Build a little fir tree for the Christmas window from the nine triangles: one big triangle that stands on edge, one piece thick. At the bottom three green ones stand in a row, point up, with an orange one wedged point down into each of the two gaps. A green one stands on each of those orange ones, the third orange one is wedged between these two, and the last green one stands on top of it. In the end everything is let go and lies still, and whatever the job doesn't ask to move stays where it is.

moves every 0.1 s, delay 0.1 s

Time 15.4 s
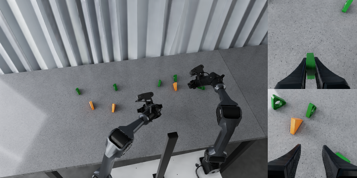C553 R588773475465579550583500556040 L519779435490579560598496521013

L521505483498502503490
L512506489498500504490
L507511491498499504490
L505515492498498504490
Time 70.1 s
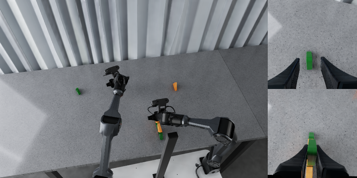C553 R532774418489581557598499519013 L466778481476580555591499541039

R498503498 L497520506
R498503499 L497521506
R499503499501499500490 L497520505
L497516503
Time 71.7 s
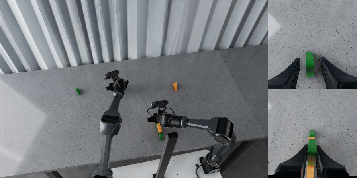C553 R531777417489581557598499520014 L465789484476580555591499541039

L499503501
hold
hold
hold
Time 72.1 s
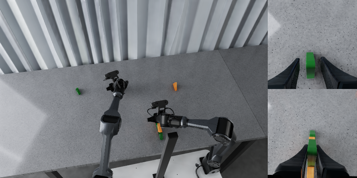C553 R531777417489581557598499520014 L465790484476580555591499542039

hold
R500500500500500500526 L500500500500500500460
R500500500500500500526 L500500500500500500460
R500500500500500500515 L500500500500500500476
L500500500500500500487
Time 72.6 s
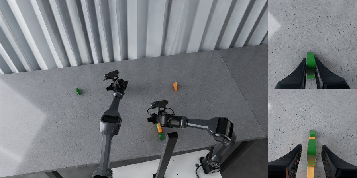C553 R531777417489581557598499520039 L465790484476580555591499542013

L500500500500500500487
L500500500500500500487
hold
R500490500 L502493498
R500481501501500501500 L503486496
R502471504501499506500 L512476486
R504465507501498511500 L520466476
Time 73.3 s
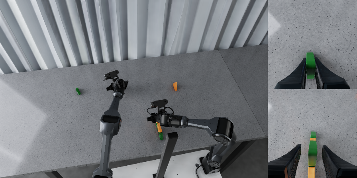C553 R531774418488581558598500521039 L465789483475580555591499542013

R508471513501498514500 L527467468500502500490
R508478518501497515500 L532474465
R509485519501496514500 L531482465499503500490
R505490513501496510500 L521489476
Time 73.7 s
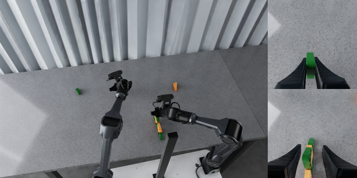C553 R535767423476578558597513522039 L474779473476580555591499541013

R505492516503496511500 L521490477500502500490
R506493522504496513500 L524490473499503500490
R508493527505496515500 L528489468499503500490
R504492520504496513500 L523492475
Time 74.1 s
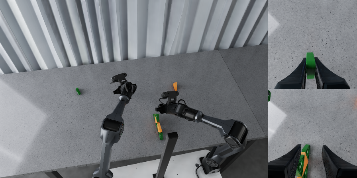C553 R540767429468575559595521525039 L481775465479580556592498538013

R503492521507497513500 L522493475499502500490
R505492525509498514500 L523494471498502501490
R507491531512498515500 L526494466498503501490
R503488525510499513500 L520496473498502502490
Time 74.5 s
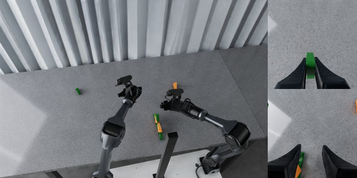C553 R545769437461568562592527528039 L491770456482579558594496534013

R503487525512500512500 L518497472497501502490
R504487528513501512500 L519498469496501502490
R507488532515502512500 L522498464496501502490
R503488527513501510500 L517500472497501503490
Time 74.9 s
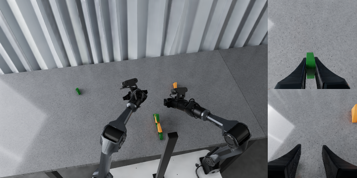C553 R549770443458560568591530530039 L497767448484580558595495532013

R504488526514502509500 L517500472497501503490
R505488528516503508500 L518500469496501503490
R508487532518505508500 L520499465496501503490
R508485528515506507500 L515502472496501504490
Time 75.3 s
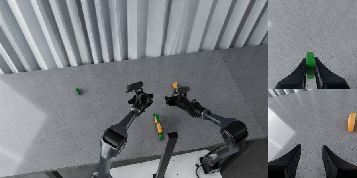C553 R551772448456552573590528534039 L505764440487580559595494529013

R510483529515507506500 L515502472496501504490
R512483530516508505500 L516502469496501505490
R515483533518509504500 L518500465496501505490
R513482527516508505500 L514503472496500505490
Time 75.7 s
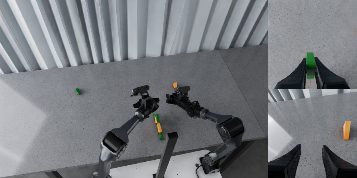C553 R553773454458545579591524535039 L513761431489580559596493526013

R514481527516509504500 L513503473496500505490
R515480528517509503500 L516502470496500505490
R518481530519511502500 L519499467496501504490
R516480525517510503500 L514499474497500504490
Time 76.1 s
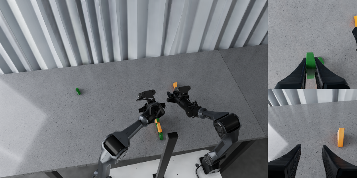C553 R555775460462538584592518534039 L521759422491581558597494523013

R517479524517510501500 L514499475498501503490
R519478526517511500500 L517501471499502502490
R521478528519512499500 L520500467499504502490
R518476523516511501500 L513504476498503503490
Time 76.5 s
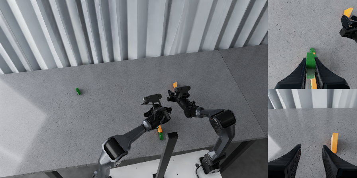C553 R558777465467532589595510531039 L529755413497580559598490519013

R521474528519513499500 L509514479497501506490
R525474534521515497500 L508523479497499507490
R526477534520515497500 L505533482496497508490
R525478529516513499500 L500538489496497509490
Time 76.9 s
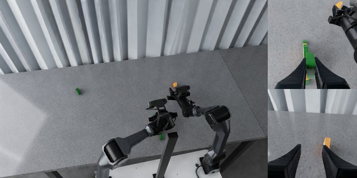C553 R561779472476525594597500525039 L535756406500581559598488516013

R522478523513511501500 L495539495496496510490
R520476520512510503500 L494536499497497510490
R517474516512508503500 L495532500498498509490
R515473512512508504500 L495528500498499508490
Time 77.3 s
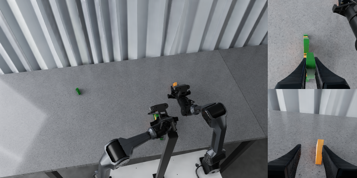C553 R563782476480524595598497521039 L535763405496582557598491519013

R514472510512507504500 L495526500498499507490
R513471510512507504500 L494525499498499507490
R513471509512507504500 L494525499499499508490
R513471509511506504500 L493525500499499508490
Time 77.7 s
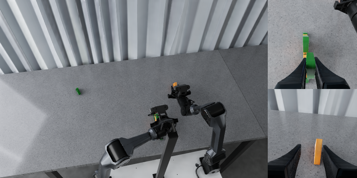C553 R564782476481524595598497521039 L535767405497582557598491519013

R513471509511506504500 L493524500498499508490
R513471509511506504500 L493521499498499508490
R512471509511506504500 L493518499498499508490
R511471509511506504500 L492517499498498508490
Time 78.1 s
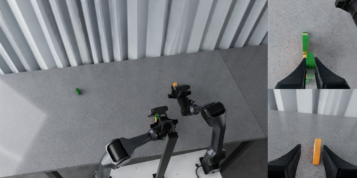C553 R564782476481524595598497520039 L535769405497582557598491518013

R511471508511506504500 L492516499498498508490
R510474507510505504500 L492516499498499508490
R508479505508504503500 L492516499498499508490
R505485503505503502500 L492513499499499507490
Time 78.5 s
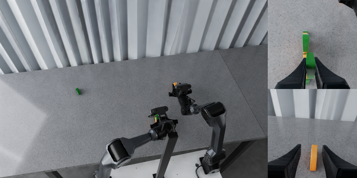C553 R566777478485516597599498516039 L535771405495582557598494518013

R502491501503501501500 L494508499499499505490
R500495500 L495504499499499503490
R499497500 L497501499
hold
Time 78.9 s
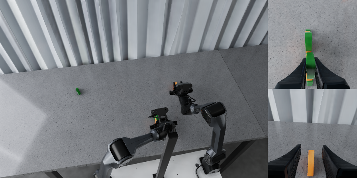C553 R567776479485514598599499515039 L534773405492582556598497519013

hold
hold
hold
hold
R499509504 L501502499
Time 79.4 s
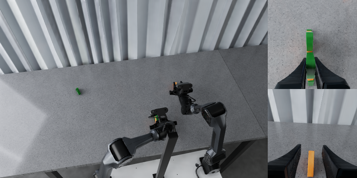C553 R567775479485514598599499515039 L533773405491582556598497519013

R499517508 L502504498
R499516507 L502504498
R500520507500501500500 L501506498500500500504
R499519507 L501506499
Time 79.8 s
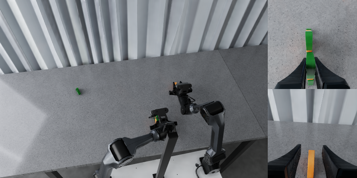C553 R566779481485513598599498515039 L534773405491582556598498519013

R499519507 L501506499500500500490
R500515505 L501504500
R500513504 L501504500500500500507
R500512504 L501504500
